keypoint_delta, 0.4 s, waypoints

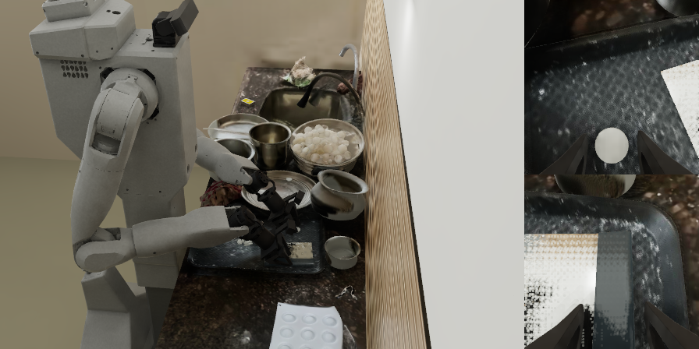R 81 1275 1399, 69 72 0, 0 -1 -100, 49. L 113 1280 1562, 64 74 -20, -31 0 -95, 39. Camera 1299, 0 56 83, 100 0 0

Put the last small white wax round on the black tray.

R499489501504496505504496496 L500480503499499497501499506
